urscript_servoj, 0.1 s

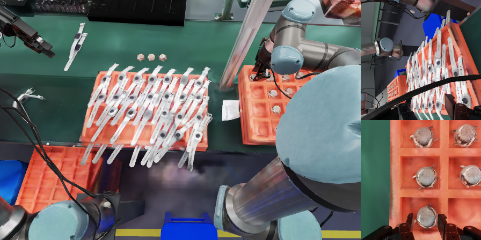R joints 74 -77 111 -129 -89 -104, 560 -318 105, 8 0 -100, -100 3 -8, 41. L joints 109 -52 57 -45 -128 63, 535 456 258, -37 -78 -50, 22 45 -87, 53. Camera 72 -6 755, 39 1 -92, 2 -100 0
servoj([1.2970, -1.3380, 1.9327, -2.2438, -1.5511, -1.8104]) # right
rq_move(136) # right
servoj([1.9065, -0.9002, 0.9891, -0.7788, -2.2363, 1.1013]) # left
rq_move(101) # left

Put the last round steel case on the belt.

servoj([1.2979, -1.3252, 1.9457, -2.2672, -1.5509, -1.8096]) # right
rq_move(135) # right
rq_move(103) # left
